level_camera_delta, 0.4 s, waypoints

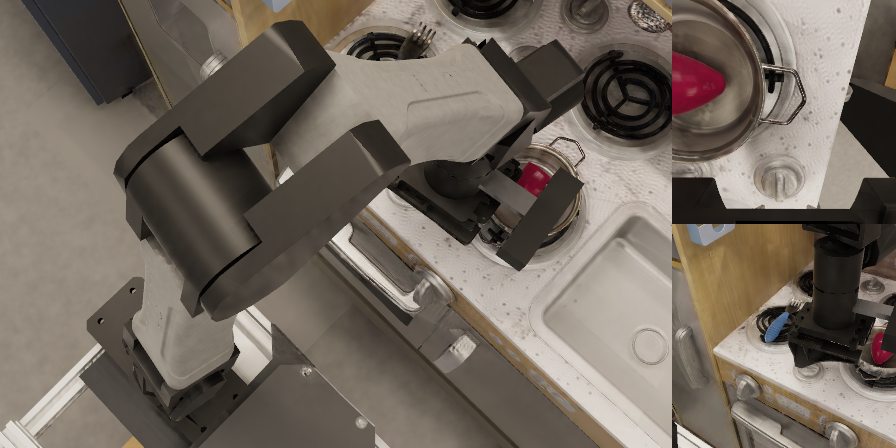R 71 780 254, -1 100 -1, -61 -2 -79, 36. Camera 824, 0 97 25, 100 0 0

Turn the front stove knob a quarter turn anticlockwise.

R504518506500499501500
